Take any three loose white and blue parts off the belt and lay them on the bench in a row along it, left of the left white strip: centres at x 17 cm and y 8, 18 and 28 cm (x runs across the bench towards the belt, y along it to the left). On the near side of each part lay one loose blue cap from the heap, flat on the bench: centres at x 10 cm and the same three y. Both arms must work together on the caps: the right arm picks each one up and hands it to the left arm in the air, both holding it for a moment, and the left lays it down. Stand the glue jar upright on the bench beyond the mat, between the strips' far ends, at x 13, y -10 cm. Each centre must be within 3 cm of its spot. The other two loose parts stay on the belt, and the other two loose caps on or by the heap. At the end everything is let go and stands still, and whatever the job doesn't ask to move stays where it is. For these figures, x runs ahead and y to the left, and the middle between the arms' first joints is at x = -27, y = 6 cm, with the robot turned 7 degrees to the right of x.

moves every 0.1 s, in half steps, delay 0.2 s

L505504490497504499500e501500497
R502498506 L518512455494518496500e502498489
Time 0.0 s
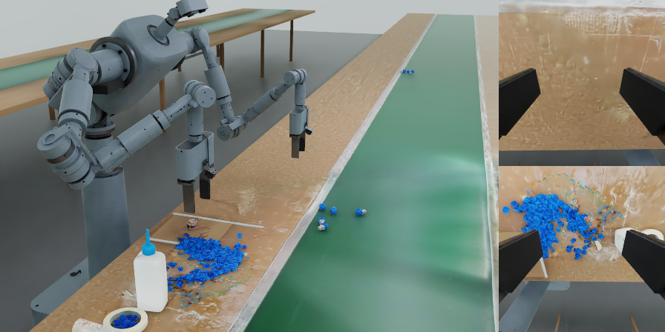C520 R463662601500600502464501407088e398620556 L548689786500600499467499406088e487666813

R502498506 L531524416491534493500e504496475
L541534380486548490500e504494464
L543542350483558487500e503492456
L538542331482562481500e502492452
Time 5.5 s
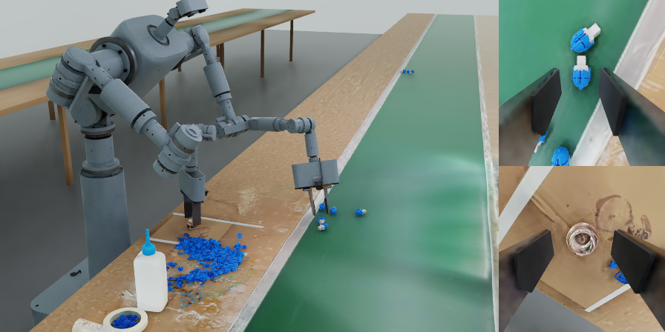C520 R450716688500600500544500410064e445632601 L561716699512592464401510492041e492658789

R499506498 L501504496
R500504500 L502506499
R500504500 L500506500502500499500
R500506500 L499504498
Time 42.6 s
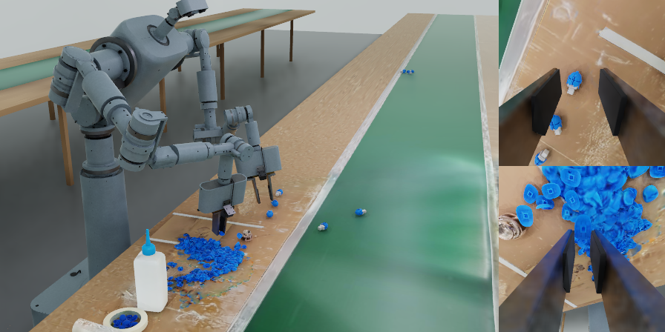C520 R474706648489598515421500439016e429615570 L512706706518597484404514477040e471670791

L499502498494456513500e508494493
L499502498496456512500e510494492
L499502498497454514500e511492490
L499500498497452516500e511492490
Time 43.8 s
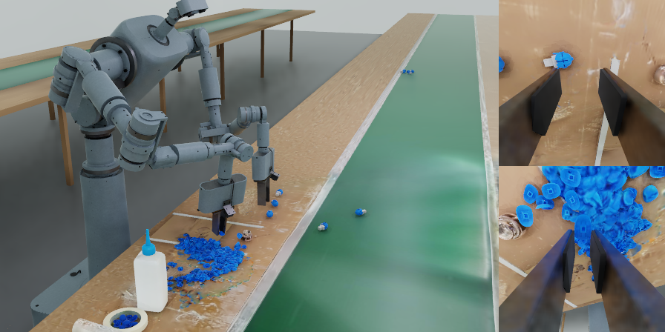C520 R474706648489598515421500439016e429615570 L511707705500599489480489403040e478665786

L497496497502458512500e507492491
L497496497502460512500e508494493
L497496497504460511500e508492493
L497496497504462511500e508492493
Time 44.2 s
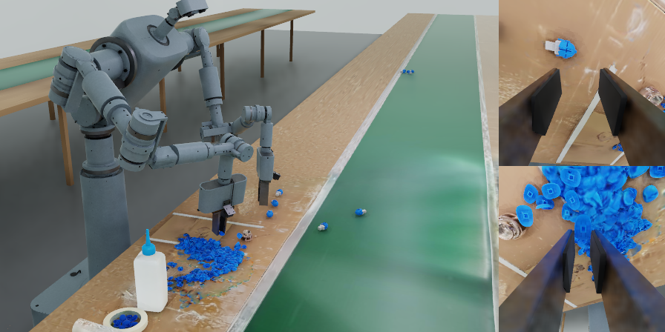C520 R474706648489598515421500439016e429615570 L510707704494599489515491402040e479664784

L497496497503466509500e507494495
L497496497503468509500e505496496
L497496497503472508500e504496494
L499496498502476506500e505496496
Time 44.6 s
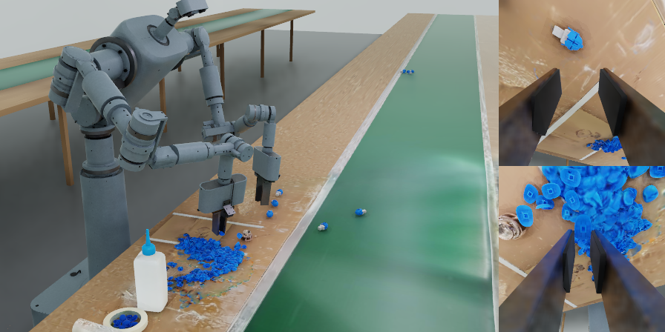C520 R474706648489598515421500439016e429615570 L509706704490599490539495408040e481663783

L497496499502480506500e505496496
L497498499502484506500e503496497
L499498498501488504500e503496497
L499498498501494502500e501498497
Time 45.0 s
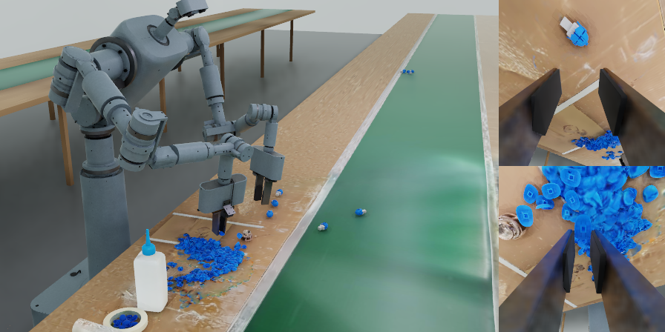C520 R474706648489598515421500439016e429615570 L509705704486599490555499416040e481662782

Le501498497
hold
hold
hold
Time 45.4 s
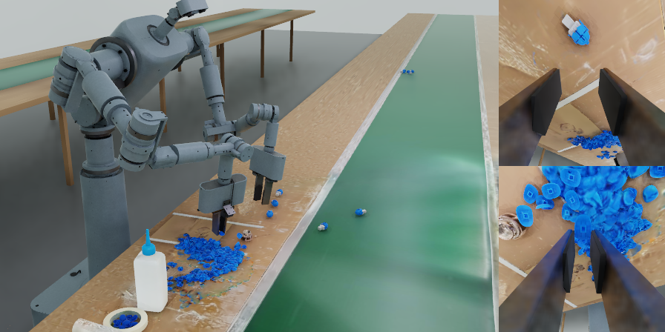C520 R474706648489598515421500439016e429615570 L509705703486599490557500418040e482662782

hold
R508502510501494497500e508496505
R524504536502478489500e530488519
R545504571502456476500e556474537
R560502599503436467500e580456556
R562500616501422461500e592440571
R559500615495412457500e593426585
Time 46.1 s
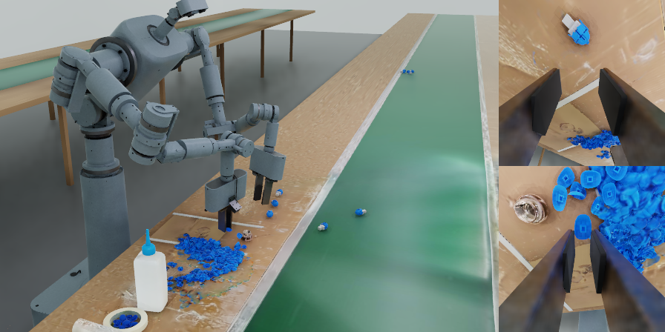C520 R482708662500599516444513418016e440609578 L509705703486598490557500418040e482661782

R554496612491406457500e591416597
R549494599489408457500e579408601
R538494580486414461500e561412597
R526498559484424468500e545422588
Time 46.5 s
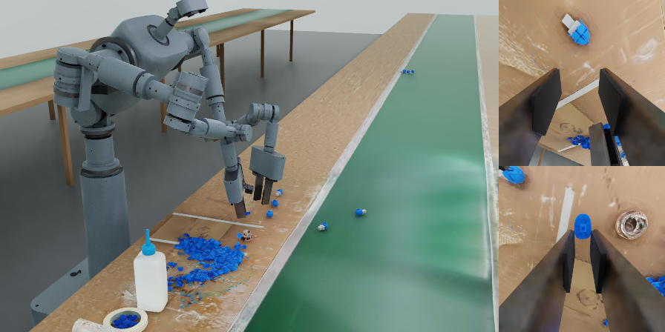C520 R493707684519597518505517402016e455595593 L509705703486598490557500418040e482661782

R520496537487444477500e529440568
R512496521491468486500e516464543
R505500507496488495500e506486517
R502500499
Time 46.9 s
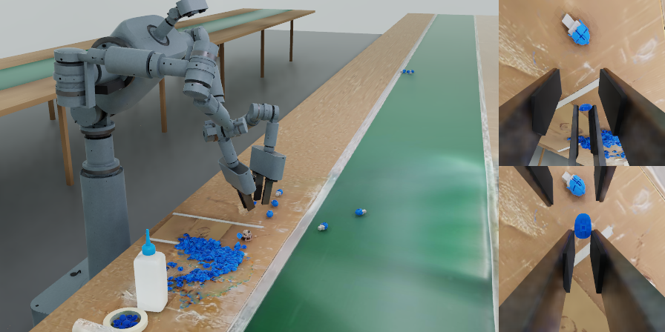C520 R499706695530593521553502415016e464581609 L509705703486598490557500418040e482661782

hold
hold
hold
L497500497500500500490
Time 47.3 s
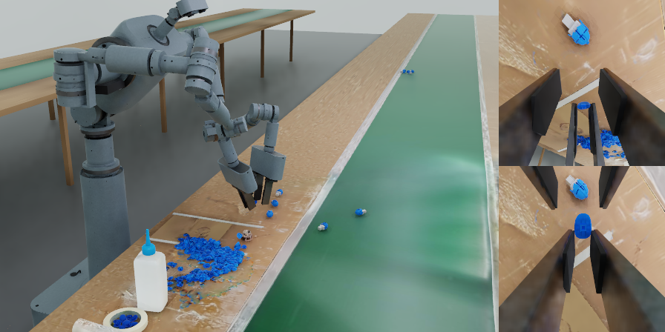C520 R499706696531593521556500417016e465579611 L509705703486598490557500418040e482661782

L494500496500500500490
L496500495
L496500495
L496500495e515496507
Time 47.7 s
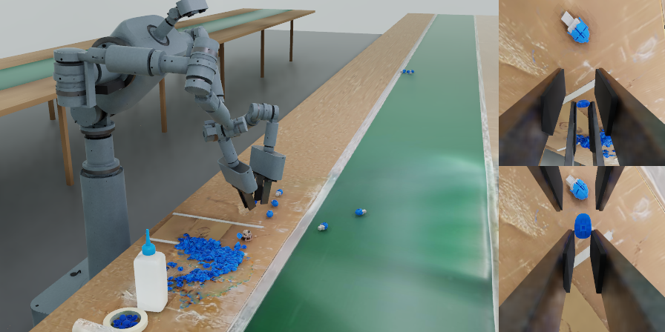C520 R499706696531593521557500418016e465579611 L508705703486598490557500418031e482661782

L496502495e518494508
L497502499
L497500497
L497500497
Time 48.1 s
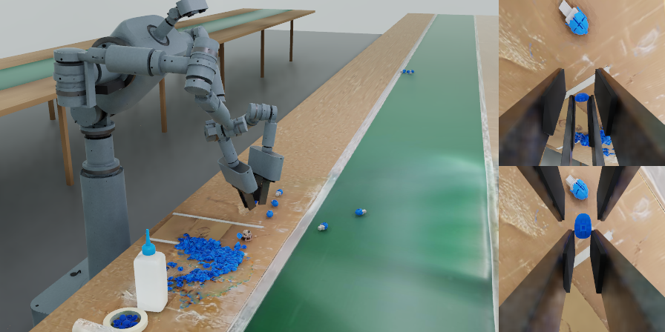C520 R499706696531593521557500418016e465579611 L506705701485598490557500418031e483661782

L497500497
L497500497
L497502497e512496504
L499502496e513494506
L499500496
hold
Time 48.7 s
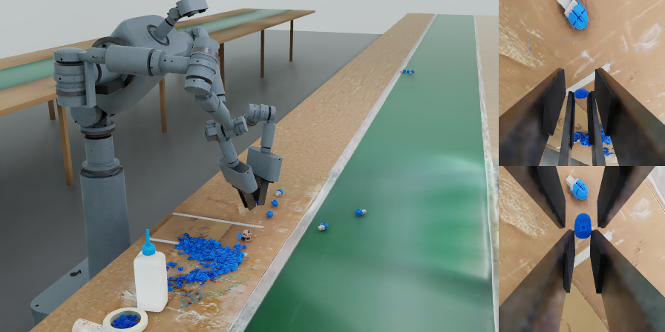C520 R499706696531593521557500418016e465579611 L505705700485598490557500418031e484660782

L497500497
hold
hold
hold
hold
L503500501
L503500503
L503500503
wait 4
L500500500500500500481
L500500500500500500481
L500500500500500500494
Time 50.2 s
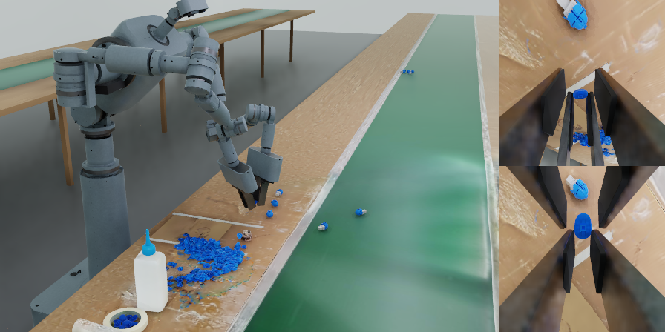C520 R499706696531593521557500418016e465579611 L505705700485598490557500418024e484660782

hold
hold
hold
L500500500500500500506
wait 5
R498500501500500500514
R500500500500500500509
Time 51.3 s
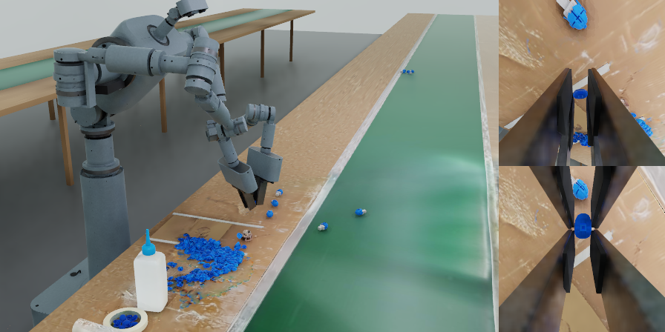C520 R500706696531593521557500418016e465579611 L505705700485598490557500418016e484660782

hold
hold
hold
hold
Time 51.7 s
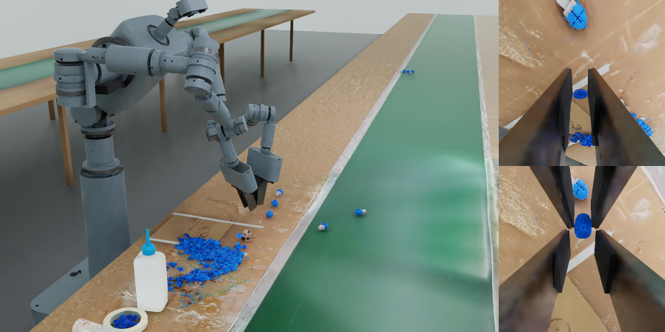C520 R499706696531593521557500418026e465578610 L505705700485598490557500418016e484660782

hold
R481472490
R464446477
R479464482
R498490494
hold
